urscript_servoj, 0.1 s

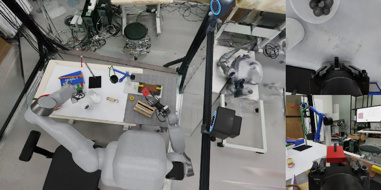R joints -67 67 19 105 17 -12 -30, 510 -42 143, 69 70 -18, 71 -70 -3, 52. L joints -60 -38 148 -78 28 -21 8, 488 575 51, 27 14 -95, -44 90 0, 12. Camera 62 -32 1294, 36 2 -93, 10 -99 1
servoj([-1.1753, 1.1615, 0.3295, 1.8290, 0.2924, -0.2110, -0.5213]) # right
rq_move(104) # right
servoj([-1.0466, -0.6571, 2.5800, -1.3698, 0.4965, -0.3697, 0.1448]) # left
rq_move(220) # left

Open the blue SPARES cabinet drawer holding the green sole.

rq_move(225) # right
servoj([-1.0622, -0.6445, 2.5844, -1.3936, 0.5018, -0.3660, 0.1575]) # left
rq_move(255) # left
